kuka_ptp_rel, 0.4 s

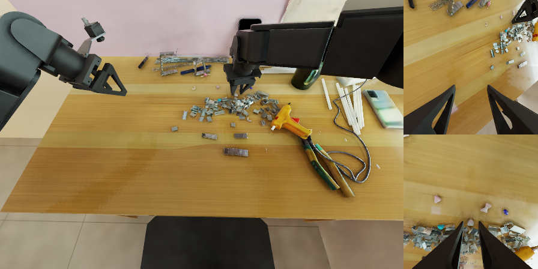R joints -79 18 101 -75 -102 -46 65, 633 -92 19, 0 0 -100, 17 -99 0, 28. L joints 36 -51 -29 111 77 16 -88, 522 248 132, 20 -41 -89, -43 -85 29, 60. Torso joints 120. Base. Camera 220 26 431, 50 0 -86, 0 -100 0

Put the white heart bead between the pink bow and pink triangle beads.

R: PTP_REL {A1 0.26, A2 0.14, A3 -0.10, A4 0.00, A5 0.07, A6 0.02, A7 -0.47}
R: GRIP(29.0)
L: GRIP(59.5)
